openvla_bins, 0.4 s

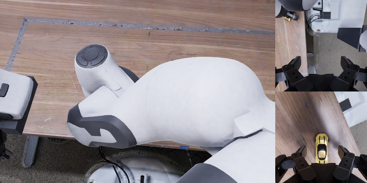R -95 75 850, 0 46 89, -54 75 -39, 69. L -251 83 542, -2 48 87, -9 87 -48, 85. Camera 814, 0 -46 -89

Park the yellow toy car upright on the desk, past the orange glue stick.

128 128 128 128 128 128 9 128 128 128 128 128 128 255
